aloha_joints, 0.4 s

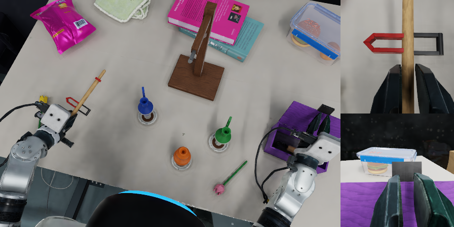R joints -20 -14 -26 13 10 -7 11, 385 -313 133, 97 -21 15, -21 -98 -2, 9. L joints 20 48 28 -23 -24 32 -26, 258 315 61, 83 -7 -56, -27 -92 -29, 11. Camera 88 -9 693, 36 9 -93, 25 -97 0
[0.354, 0.842, 0.486, -0.404, -0.419, 0.558, -0.448, 0.13, -0.358, -0.241, -0.461, 0.225, 0.183, -0.127, 0.192, 0.11]

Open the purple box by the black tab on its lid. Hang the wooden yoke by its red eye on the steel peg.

[0.357, 0.831, 0.423, -0.404, -0.231, 0.220, -0.449, 0.00, -0.358, -0.241, -0.461, 0.225, 0.183, -0.127, 0.192, 0.11]
